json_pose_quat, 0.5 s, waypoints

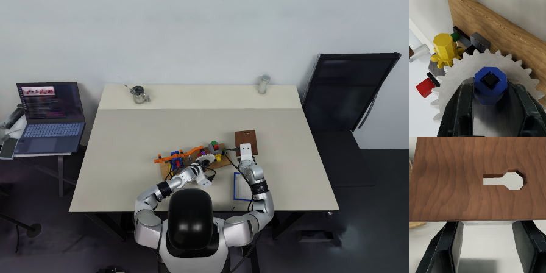R 385 -244 84, 71 -20 -68, -5 -97 22, 40. L 364 -49 68, 66 -45 -60, -19 68 -71, 24. Camera -180 -18 1068, 57 -2 -82, 0 -100 2
{"right": {"position": [0.385, -0.244, 0.084], "rotation": [0.114, 0.916, 0.018, 0.385], "gripper": 0.040}, "left": {"position": [0.364, -0.049, 0.068], "rotation": [0.294, -0.221, 0.868, -0.334], "gripper": 0.024}}

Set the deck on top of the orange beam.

{"right": {"position": [0.384, -0.244, 0.084], "gripper": 0.000}, "left": {"position": [0.374, -0.042, 0.071], "rotation": [0.300, -0.230, 0.864, -0.332], "gripper": 0.000}}
